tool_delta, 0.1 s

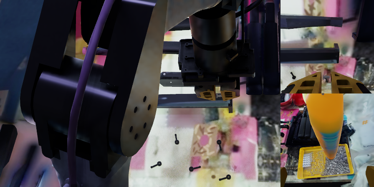R 254 402 271, 10 56 82, 99 1 -12, 93. L -1 655 450, -1 100 -1, 99 1 -10, 7. Camera 714, -15 81 57, 98 18 0

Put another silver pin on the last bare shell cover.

R500500500 L507501518500500500496
